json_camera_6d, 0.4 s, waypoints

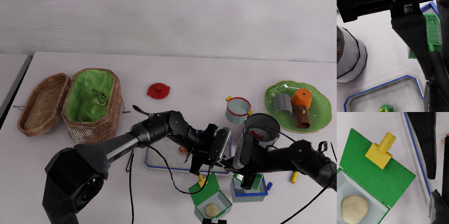R 174 151 921, -64 21 74, 30 -82 49, 14. L 142 133 908, 65 48 58, -40 87 -27, 21. Camera 957, 0 -62 -78
{"right": {"position": [0.174, 0.151, 0.921], "rotation": [-0.708, -0.533, -0.462, 0.295, -0.819, 0.493], "gripper": 0.014}, "left": {"position": [0.142, 0.133, 0.908], "rotation": [0.642, 0.054, -0.765, -0.400, 0.875, -0.274], "gripper": 0.021}}

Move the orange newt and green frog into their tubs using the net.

{"right": {"position": [0.174, 0.151, 0.922], "rotation": [-0.708, -0.534, -0.462, 0.297, -0.819, 0.491], "gripper": 0.000}, "left": {"position": [0.140, 0.133, 0.911], "rotation": [0.645, 0.057, -0.762, -0.397, 0.877, -0.270], "gripper": 0.000}}
